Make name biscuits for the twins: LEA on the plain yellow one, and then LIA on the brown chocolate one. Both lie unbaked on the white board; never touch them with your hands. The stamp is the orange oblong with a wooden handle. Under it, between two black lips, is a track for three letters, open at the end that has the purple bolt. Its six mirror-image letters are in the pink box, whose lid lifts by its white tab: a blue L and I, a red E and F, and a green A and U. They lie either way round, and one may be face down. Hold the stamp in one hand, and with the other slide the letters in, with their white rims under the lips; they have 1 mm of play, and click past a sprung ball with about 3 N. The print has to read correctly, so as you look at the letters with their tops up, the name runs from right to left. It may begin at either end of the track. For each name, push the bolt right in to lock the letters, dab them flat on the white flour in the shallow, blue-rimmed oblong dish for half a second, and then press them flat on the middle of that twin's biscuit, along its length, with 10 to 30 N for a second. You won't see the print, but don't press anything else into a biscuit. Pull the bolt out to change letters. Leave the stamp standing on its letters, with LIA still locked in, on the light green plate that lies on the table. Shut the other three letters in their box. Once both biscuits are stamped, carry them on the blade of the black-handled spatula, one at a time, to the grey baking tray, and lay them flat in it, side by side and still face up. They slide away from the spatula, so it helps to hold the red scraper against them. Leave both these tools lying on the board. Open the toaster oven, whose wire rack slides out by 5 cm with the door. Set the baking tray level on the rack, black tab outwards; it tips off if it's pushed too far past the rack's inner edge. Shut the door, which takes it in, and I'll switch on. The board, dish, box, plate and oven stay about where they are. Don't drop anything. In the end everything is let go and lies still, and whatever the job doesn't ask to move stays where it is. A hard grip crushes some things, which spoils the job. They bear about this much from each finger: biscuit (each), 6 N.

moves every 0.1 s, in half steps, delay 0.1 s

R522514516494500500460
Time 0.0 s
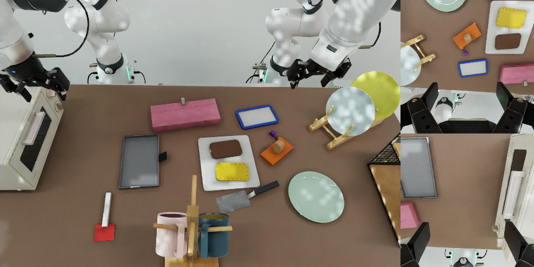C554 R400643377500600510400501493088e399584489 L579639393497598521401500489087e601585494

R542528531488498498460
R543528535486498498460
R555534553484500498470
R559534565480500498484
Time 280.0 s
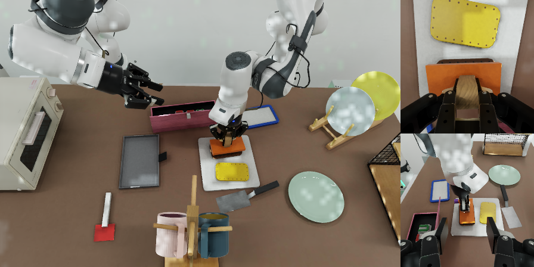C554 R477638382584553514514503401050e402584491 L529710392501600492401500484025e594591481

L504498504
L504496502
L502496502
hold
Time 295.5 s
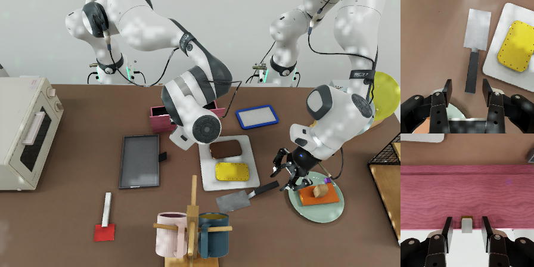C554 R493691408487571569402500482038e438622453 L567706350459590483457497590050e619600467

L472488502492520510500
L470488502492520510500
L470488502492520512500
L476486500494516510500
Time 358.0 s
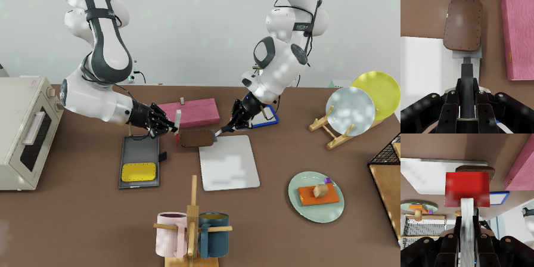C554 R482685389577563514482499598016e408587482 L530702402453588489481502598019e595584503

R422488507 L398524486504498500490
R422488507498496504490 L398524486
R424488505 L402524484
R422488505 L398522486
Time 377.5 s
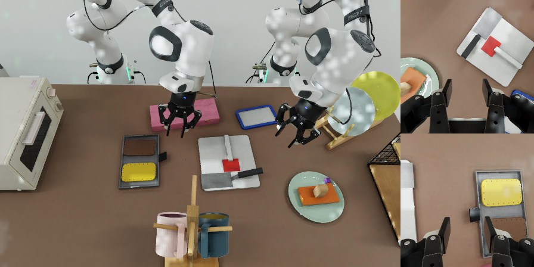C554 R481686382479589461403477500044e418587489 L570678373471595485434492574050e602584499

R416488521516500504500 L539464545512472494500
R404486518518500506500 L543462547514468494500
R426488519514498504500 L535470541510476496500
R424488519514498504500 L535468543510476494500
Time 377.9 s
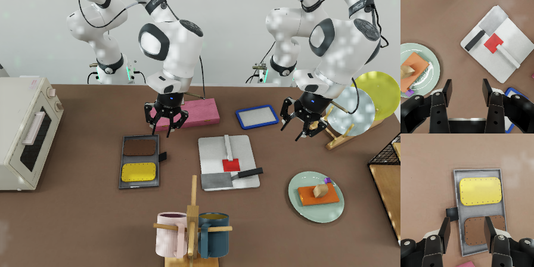C554 R469684381473590465404472501044e415586490 L574674376475596485425491565050e602583503

R422488519514498504500 L537466545510472492500
R408488519516500506500 L539462547512468492500
R428490519514498502500 L531468541510476494500
R426490517514498504500 L533466543510474494500
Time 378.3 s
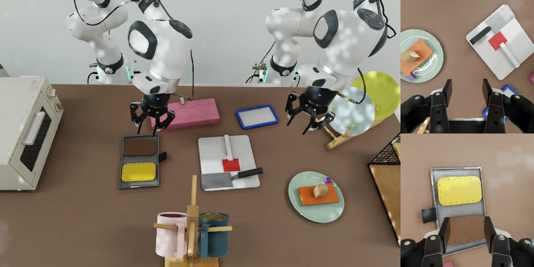C554 R456681379467589469406466502044e412585492 L579669380480597486416490553050e603583507

R422490519514498504500 L535464543512472492500
R410488519516500506500 L539462545514468492500
R430490517514498502500 L529466538510476494500
R426488515514498504500 L531462537510474492500
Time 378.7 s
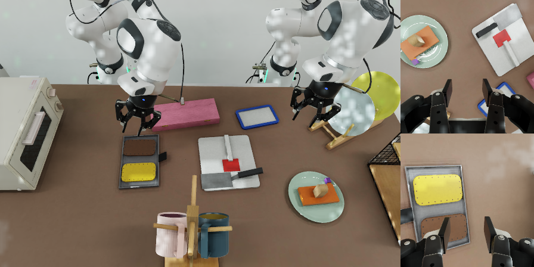C554 R445679379462589474408462502044e409584492 L583665384484598488410490542050e603582511

R422488515514498504500 L533460537510472492500
R410486515514498506500 L539456539512468490500
R432488513512498504500 L531462533510476492500
R428486511510498506500 L531460535510474492500
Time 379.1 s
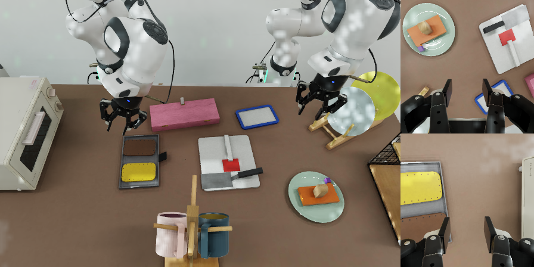C554 R434677378458588479409458503044e407584493 L588661387488599489405492530050e603582513

R422484509512498508500 L533460535512472492500
R410482507512498510500 L537456539512468492500
R430484505510496506500 L529464532510474492500
R428482503510496506500 L531462535510474492500
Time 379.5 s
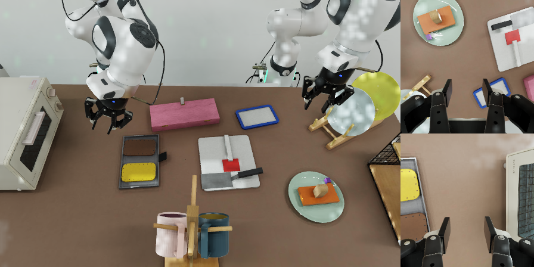C554 R422675378453587483412453503044e406584493 L592657389492599492402493517050e603582515

R424480503512496506500 L533460537510472492500
R410478501514498508500 L537456541512468490500
R432482501512498506500 L531462533510474492500
R428482501510498506500 L529462532510476492500
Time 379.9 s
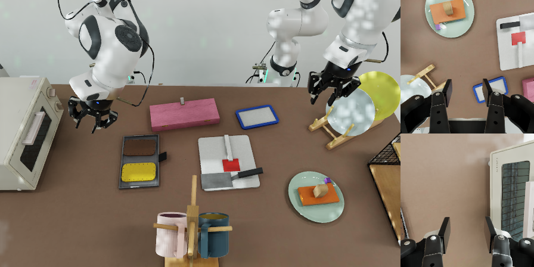C554 R413673377450585486414450503044e404584493 L595654392495600494400495506050e602582516

R426480501512498508500 L527462532510474492500
R414480499514498508500 L531462537512472492500
R434484499512496506500 L526466530510478492500
R430486497512498506500 L518474524506486494500
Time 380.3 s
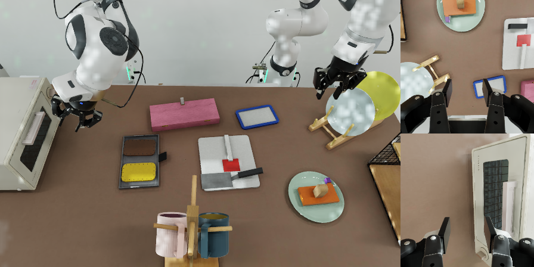C554 R401670376445583490416445502044e403584493 L599650395498600498400498494050e602582516

R426486497512498508500 L510482520504492496500
R414484495514498508500 L506488520504494496500
R434490493512498506500 L506488520504496496500
R430498491510498504500 L506488520504496496500
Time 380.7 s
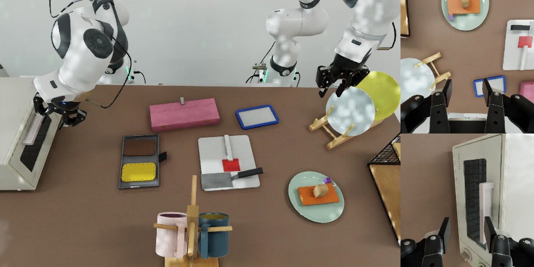C554 R388666376441581494419441502044e402584493 L600649395499600499400498491050e602582517

R428504491510496504500 L506488516
R424508491510496504500 L504490512
R434510489510496502500 L502496506
R444514487508496500500
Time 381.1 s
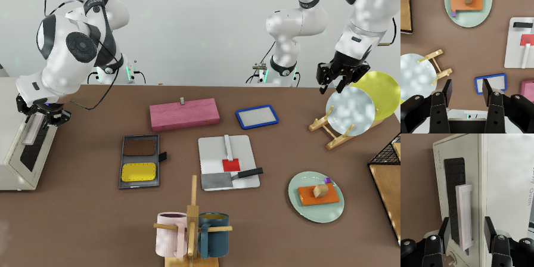C554 R378666376438579498421438502044e401584492 L600647398500600500401500490050e602582518

R454516485506494498500
R462518485504492498500 L500504498
R466518485504492498500 L500504498
R472516490504492496500 L500504498
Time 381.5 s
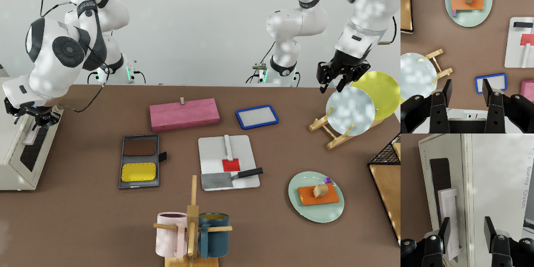C554 R372666375438578498422438502044e400584491 L600647398500600500401500490050e601582518

R476516492504492496500 L500504498
R478516494504492496500 L500504498
R480518494504492496500 L500504498
R480518494504492496500 L500504498
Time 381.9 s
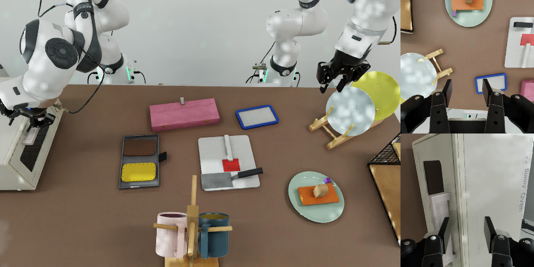C554 R369667374438578498422438502044e400584490 L600647398500600500401500490050e601582518

R484518496504492496500 L500504498
R488516496504494496500 L500504498
R494516498504494496500 L500502498
R496514498504492496500
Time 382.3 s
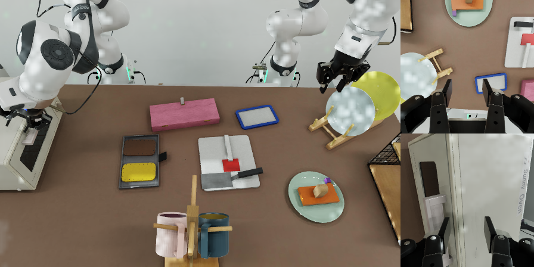C554 R367667374438578499422438502044e400584490 L600647398500600500401500490050e601582518

R498514496504492496500
R498514496504492496500
R498514498504494498500
R500512502
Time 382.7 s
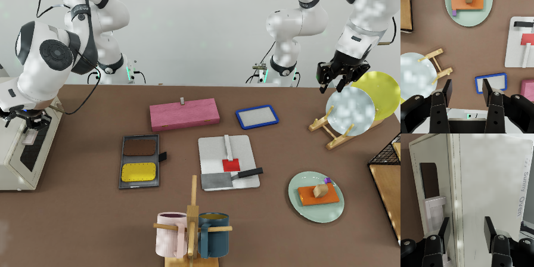C554 R366668373438578498422438499044e400584490 L600647398500600500401500490050e601582518

R502508504
R504504504
R506500502
R504498502
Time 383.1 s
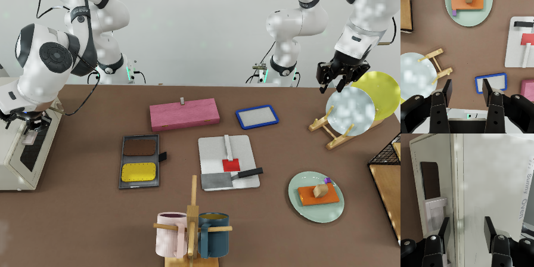C554 R366669373438579498421438498044e400584489 L600647398500600500401500490050e601582518

R504498502
hold
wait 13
R498520502
R498538502
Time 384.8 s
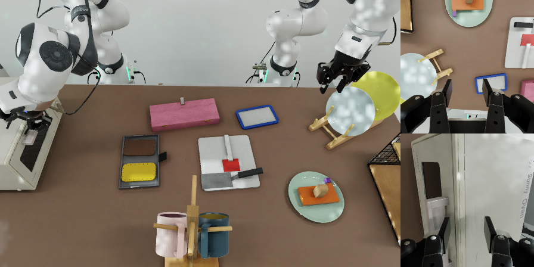C554 R366669373439579498421439498044e400584489 L601647398500600500401500489050e601582518

R502550502
R504556496498500498500
R514548492
R522538490498502496500
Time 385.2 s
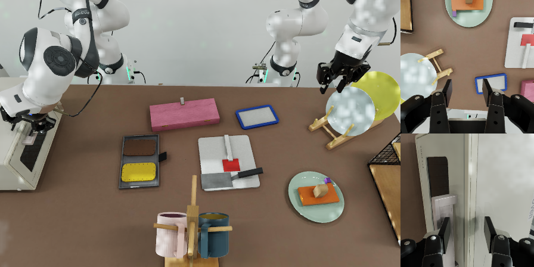C554 R367674375439579498421439497044e400584489 L601647398500600500401500489050e602582518

R532536491498502494500
R542540491498502492500
R548544491498502492500
R552546491498502492500
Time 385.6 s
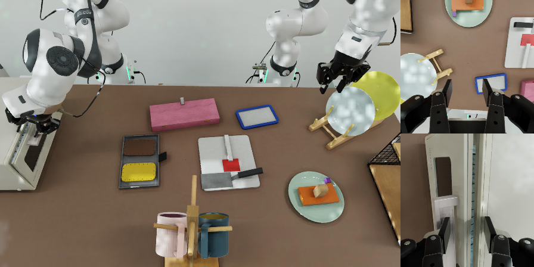C554 R371676375442581498419442497044e400584489 L600647398500600500401500490050e602582518

R554550491498502494500
R554552491500502494500
R550552491
R546552489
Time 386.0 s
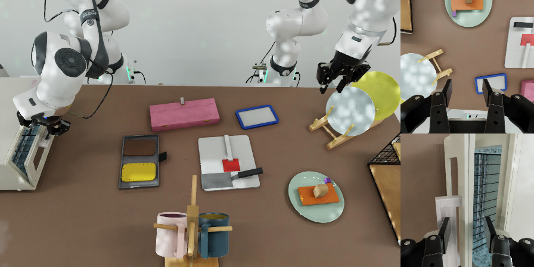C554 R378679375445584498416445497044e401585489 L600647398500600500401500490050e602582518

R540550489
R536548489
R532546491
R530544490
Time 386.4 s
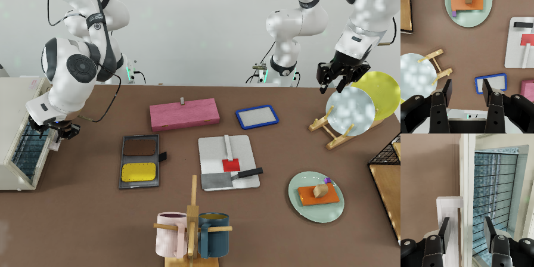C554 R385684375446584499416446497044e403585486 L600647398500600500401500490050e602582518

R522536490
R514528490
R520506484
R528486478498502504500
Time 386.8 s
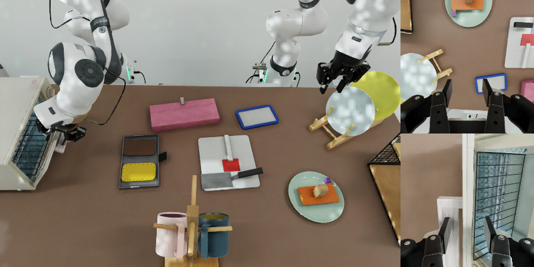C554 R387687375446584499416446497044e404586485 L600647398500600500401500490050e602582518

R527482456
R519480440498502506500
R511486432500502506500
R503494442502502506500
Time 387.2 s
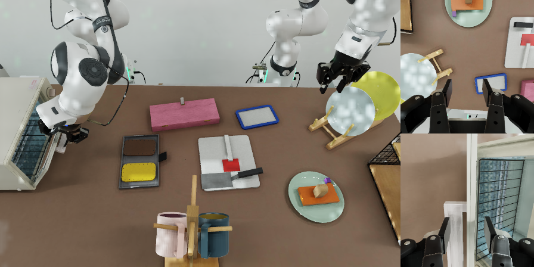C554 R390685372446584497416446498044e405586484 L600647398500600500401500490050e602582518

R501498448504502506500
R497498452504502506500
R497496456504500504500
R495496458
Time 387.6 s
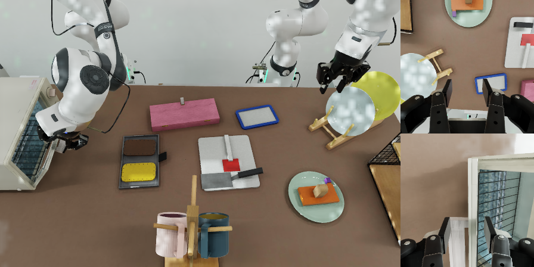C554 R391685366445583497417445499044e407589479 L600647398500600500401500490050e602582518

R493496462
R491494464
R491494464504500504500
R491496466504500504500
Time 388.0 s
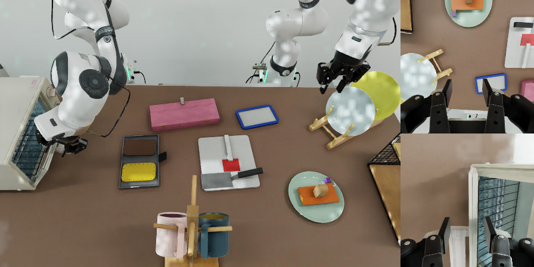C554 R391684362445583496417445499044e409590476 L600647398500600500401500490050e602582518

R492496472504500504500
R492498478504500504500
R492498482
R492496484
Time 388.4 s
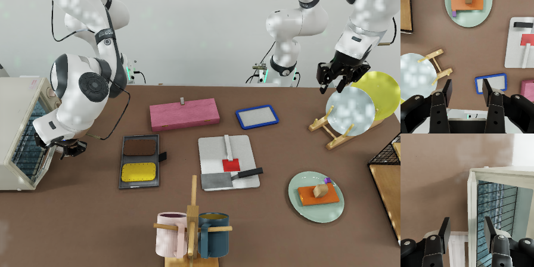C554 R391684360444583496417444499044e409591474 L600647398500600500401500490050e602582518

R492496486
R492496486
R494498486
R496500490
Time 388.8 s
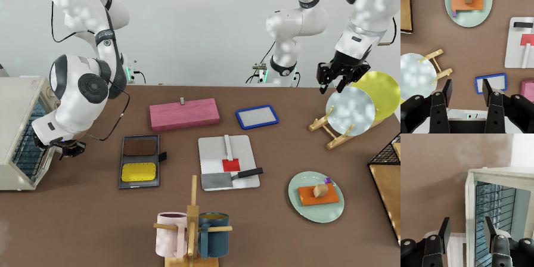C554 R390684359443582497418443499044e410592474 L600647398500600500401500490050e602582518

R498500494
hold
hold
R502498504
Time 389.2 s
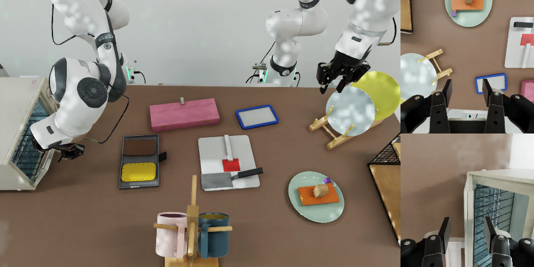C554 R390684358443582498418443498044e410593472 L600647398500600500401500490050e602582518

R502498504
R502498504
R502498504
R502498504
R502498504
R502498504
R502498504
R502498504
R500498504
R500498504
R498500504
hold
R500502504
R500502504
R500502504
R492518504502500502482
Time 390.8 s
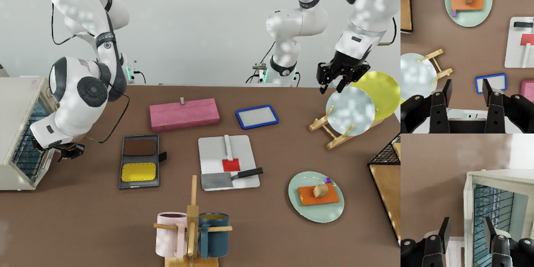C554 R390684358443582498418443498044e410593472 L600647398500600500401500490050e602582518

R484534502500500504482
R500546500500500512484
R520556494498500520500
R536560485496498528500
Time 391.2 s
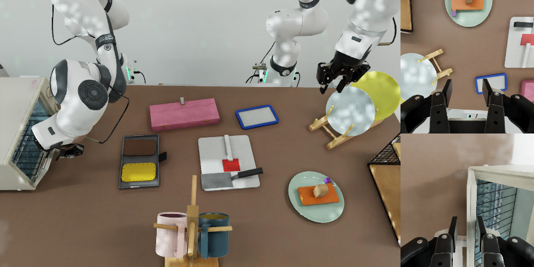C554 R390687360442581500419442497026e411593472 L600647398500600500401500490050e602582518

R542566481495498532500
R538570481495500534500
R530568478495500536500
R522566476495500536500
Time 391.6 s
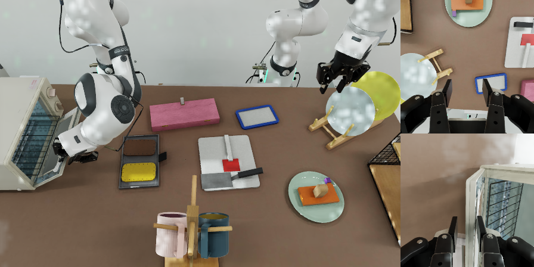C554 R397697362431573499427431496026e417597467 L600647398500600500401500490050e602582518

R520564470493500536500
R517564468493500536500
R515566466493500534500
R509562464494500528500
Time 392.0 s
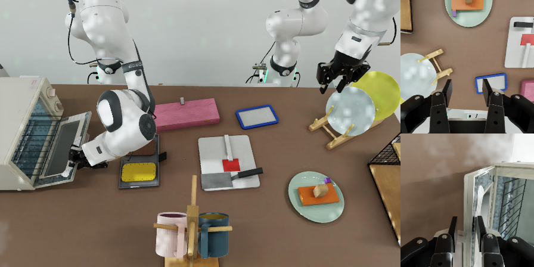C554 R400706363423564499436423496026e423603463 L600647398500600500401500490050e602582518

R505556464494500522500
R513534464494500514500
R523512466494500510500
R543484469492500508500
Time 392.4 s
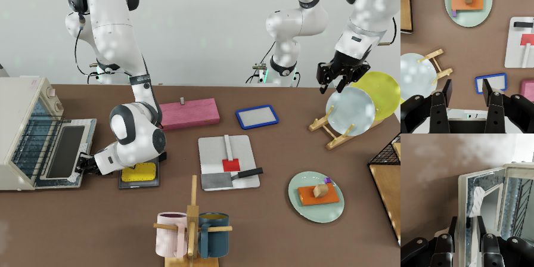C554 R401714362418558500442418496026e428609458 L600647398500600500401500490050e602582518

R562466473492500508500
R554472477494500506500
R538486479494500504500
R518502482
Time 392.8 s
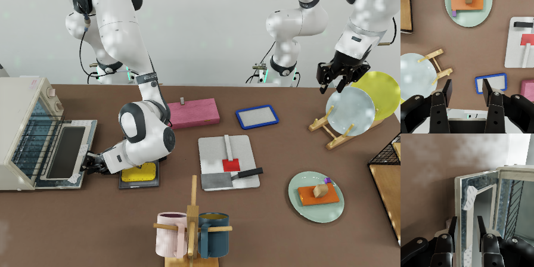C554 R408709361417556498444417497026e430610459 L600647398500600500401500490050e602582518

R504512484
R502512484
R502512484
R502512484
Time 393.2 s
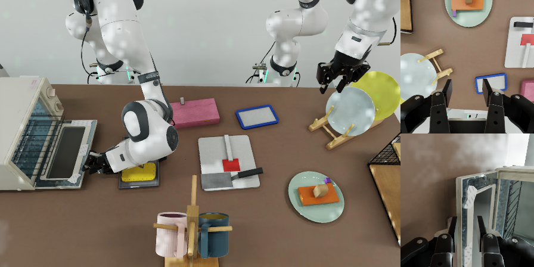C554 R409708361417555497445417497026e431610459 L600647398500600500401500490050e602582518

R500510486
R500508490
R500504494
hold
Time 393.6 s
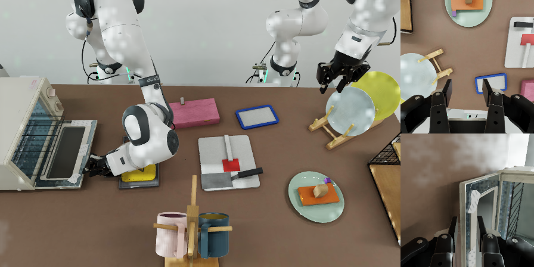C554 R409710359417555498445417499026e431612457 L600647398500600500401500490050e602582518

R500496500
R500494500
R500494502
R500496502
R498496502
R498496502
R498496502
R498496502
R498496502
R498496504
R500498504
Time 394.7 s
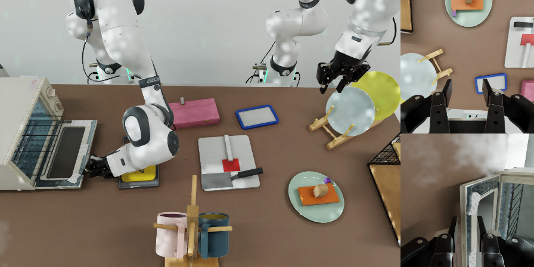C554 R409710358416555498445416499026e431612457 L600647398500600500401500490050e602582518

R500498504
R500500504
R500500504
R498502504
R500502504
hold
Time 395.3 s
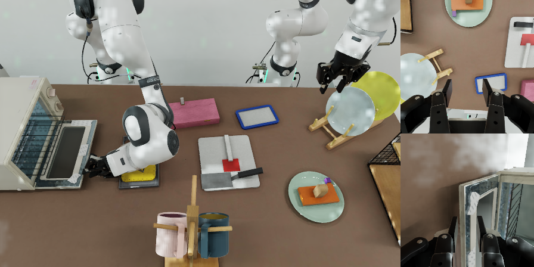C554 R409709359416555498445416499026e431612457 L600647398500600500401500490050e602582518

hold
hold
R522480502500500500494
R546460505500500500494
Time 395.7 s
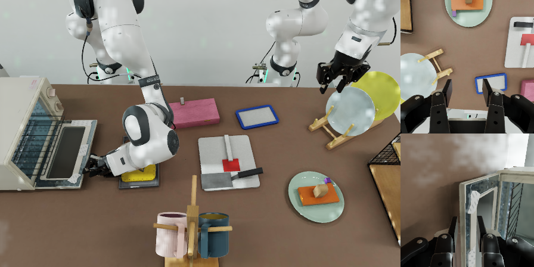C554 R409709359416555498445416499026e431612457 L600647398500600500401500490050e602582518

R570452511498496500495
R588450515498494500500
R596456518496492500500
R596472524494490500500
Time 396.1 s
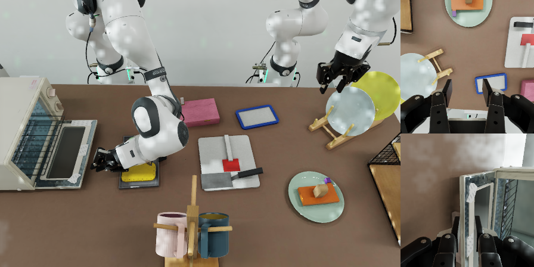C554 R418703361417555495445417498020e432610460 L600647398500600500401500490050e602582518

R594486528492488500500
R590496531490486500500
R560500525492490500500
R556500529492490500500
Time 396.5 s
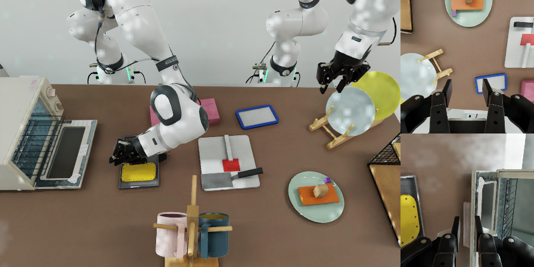C554 R433701365418555487444417497020e436608465 L600647398500600500401500490050e602582518

R560500531492488500500
R571500535490486500500
R558502527492490500500
R562502529492488498500
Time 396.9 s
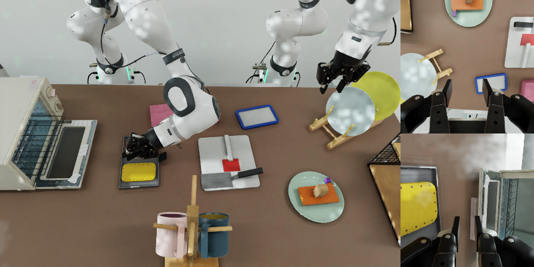C554 R444700371419555479445417496020e438606469 L600647398500600500401500490050e602582518

R566502527492488498500
R576502531490484498500
R558502523492488498500
R562502525492488498500
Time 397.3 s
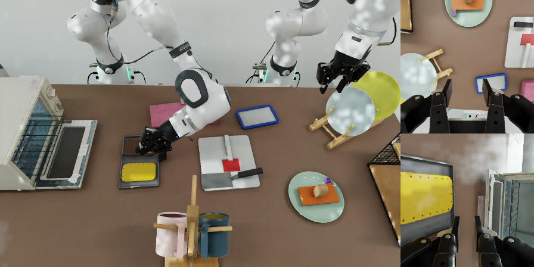C554 R453700375421554472445417496020e440605472 L600647398500600500401500490050e602582518

R566502527492486498500
R576502529490484498500
R558504523492488498500
R562514525492488498500
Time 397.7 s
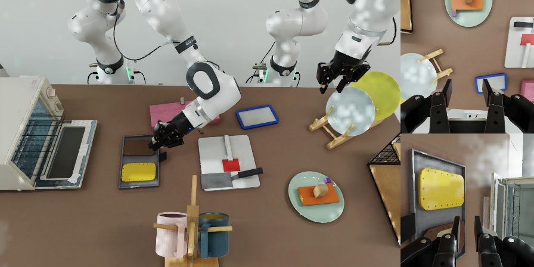C554 R464700379423553465445417495020e442604475 L600647398500600500401500490050e602582518

R560522523492490498500
R562526523492488498500
R556526517492490498500
R540540507494494498500
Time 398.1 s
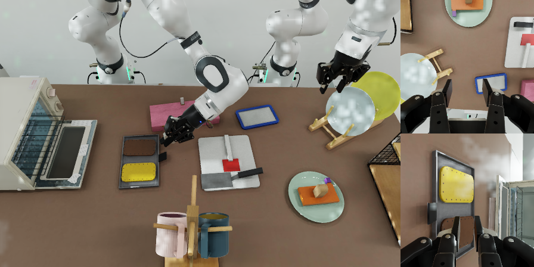C554 R472701384426553458444417494020e444604477 L600647398500600500401500490050e602582518

R524548496
R514554488
R510552486
R510546486
